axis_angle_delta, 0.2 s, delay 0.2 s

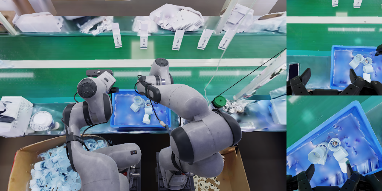R 417 -22 214, -1 12 -99, -55 -83 -9, 77. L 347 234 409, 47 2 -88, 2 -100 -1, 89. Camera -107 46 1220, 46 -2 -89, -2 -100 1

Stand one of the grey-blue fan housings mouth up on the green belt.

right position: 2.2 4.6 -3.8; rotation: 0.16 0.71 -0.68 10.1; gripper: 7.6
